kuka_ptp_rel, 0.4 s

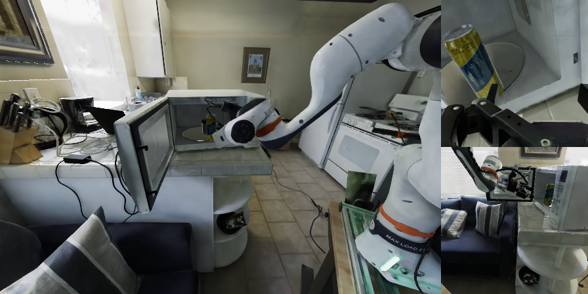R joints 4 9 5 -122 -92 120 -35, 657 -87 729, 52 -79 -32, -85 -43 -30, 87. Camera 323 587 982, 45 -79 -41, -86 -50 2

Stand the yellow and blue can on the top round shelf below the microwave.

PTP_REL {A1 -0.28, A2 1.13, A3 -1.61, A4 0.15, A5 -10.44, A6 4.15, A7 -2.05}
